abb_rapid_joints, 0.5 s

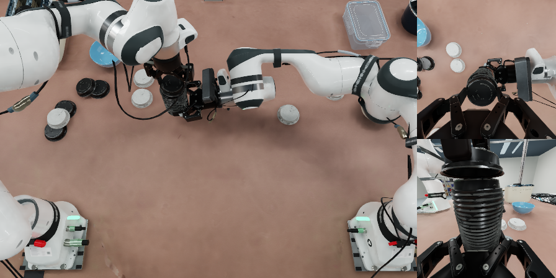R joints -6 95 79 -99 56 186 -151, 409 151 80, -1 97 -26, 100 1 -1, 84. L joints -46 8 2 -119 -1 125 -34, 409 139 214, -1 -1 -100, -15 -99 1, 77. Camera -97 15 1034, 36 1 -93, 0 -100 -1
T_ROB_R: MoveAbsJ [-5.6,95.0,78.9,-98.6,56.3,185.7,-151.1], vmax, fine, tool0;
T_ROB_R: g_MoveTo 84.3;
T_ROB_L: MoveAbsJ [-46.3,7.7,2.1,-118.9,-1.0,125.4,-34.2], vmax, fine, tool0;
T_ROB_L: g_MoveTo 76.7;

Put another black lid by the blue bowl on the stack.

T_ROB_R: g_MoveTo 73.2;
T_ROB_L: MoveAbsJ [-45.1,7.4,1.0,-119.2,-0.4,125.4,-34.3], vmax, fine, tool0;
T_ROB_L: g_MoveTo 36.7;
